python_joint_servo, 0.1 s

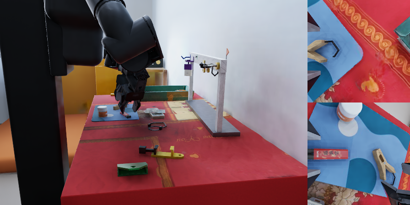R joints -31 -47 90 -136 3 53 36, 126 -9 41, -17 47 -87, 94 34 0, 48. L joints 35 47 -19 -137 123 -2 81, 112 177 40, -16 -20 -97, 78 -63 0, 64. Camera 73 -1070 334, 15 96 -24, 99 -15 0
right.servo_j([-0.549, -0.812, 1.563, -2.367, 0.052, 0.927, 0.625])
right.gripper.move(0.048)
left.servo_j([0.617, 0.818, -0.334, -2.387, 2.146, -0.044, 1.410])
left.gripper.move(0.064)

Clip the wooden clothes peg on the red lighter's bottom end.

right.servo_j([-0.539, -0.793, 1.572, -2.335, 0.056, 0.915, 0.616])
left.servo_j([0.607, 0.808, -0.355, -2.356, 2.131, -0.036, 1.394])
